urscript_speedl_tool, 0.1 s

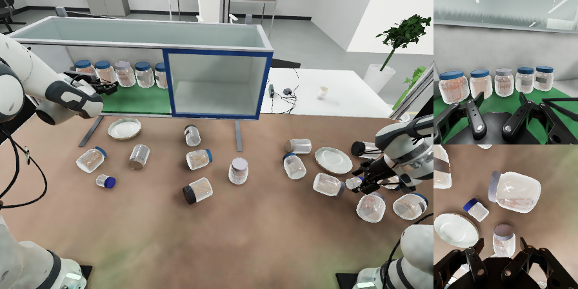R 604 710 501, -29 94 17, -42 3 -91, 88. L -500 492 899, 21 13 97, 98 1 -21, 87. Camera 822, 2 71 71, 100 -3 0

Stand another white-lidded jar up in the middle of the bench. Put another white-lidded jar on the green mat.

speedl(in_tool([0.000, 0.000, 0.000, 0.00, 0.00, 0.00]), a=5) # right
rq_move(0) # right
speedl(in_tool([-0.018, 0.078, -0.023, -0.11, -0.04, -0.04]), a=5) # left
rq_move(0) # left
